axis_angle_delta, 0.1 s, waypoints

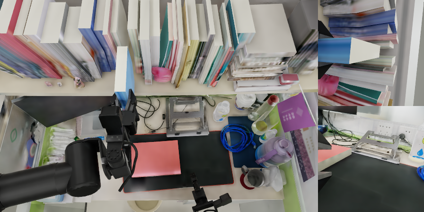R 311 -168 68, 92 18 -36, -31 -26 -91, 36. L 475 96 645, 98 -3 -21, -2 -100 6, 29. Camera 145 5 1295, 41 -1 -91, -3 -100 0

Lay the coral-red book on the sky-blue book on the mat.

right position: 0.0 0.0 0.0; rotation: -0.29 -0.95 0.12 0.1; gripper: 3.6
left position: -3.7 0.3 0.7; rotation: -0.06 -0.75 0.66 1.9; gripper: 0.0
